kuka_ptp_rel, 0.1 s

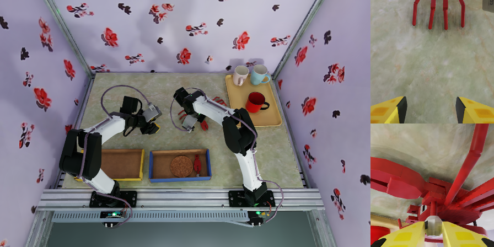R joints 38 125 101 -59 29 -106, 403 -90 67, 39 -31 -87, 62 79 -1, 16. L joints -13 92 52 -17 31 39, 343 135 81, 33 -61 -72, -88 -48 0, 46. Camera -174 2 949, 51 -1 -86, -1 -100 1

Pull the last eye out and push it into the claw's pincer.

R: PTP_REL {A1 0.00, A2 -0.36, A3 1.60, A4 -2.01, A5 0.00, A6 0.00}
R: GRIP(10.3)
L: GRIP(45.8)
